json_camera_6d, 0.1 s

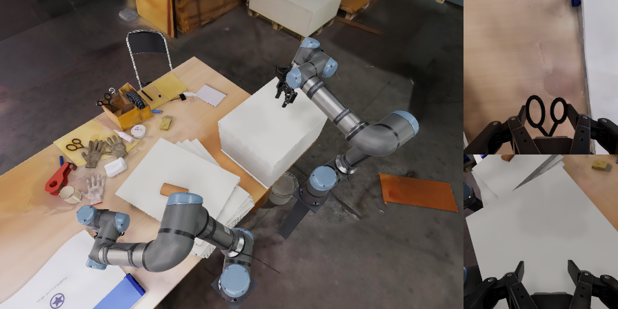R 250 -270 1296, -31 69 65, -31 -72 62, 76. L -580 401 1268, 1 52 85, -74 58 -35, 71. Camera 1351, 0 -52 -85
{"right": {"position": [0.250, -0.270, 1.296], "rotation": [-0.899, 0.012, -0.438, -0.309, -0.724, 0.616], "gripper": 0.076}, "left": {"position": [-0.580, 0.401, 1.268], "rotation": [0.673, 0.627, -0.392, -0.739, 0.576, -0.349], "gripper": 0.071}}

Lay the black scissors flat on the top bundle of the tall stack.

{"right": {"position": [0.250, -0.270, 1.296], "rotation": [-0.899, 0.012, -0.437, -0.309, -0.724, 0.616], "gripper": 0.076}, "left": {"position": [-0.579, 0.366, 1.211], "rotation": [0.673, 0.627, -0.392, -0.739, 0.576, -0.349], "gripper": 0.032}}
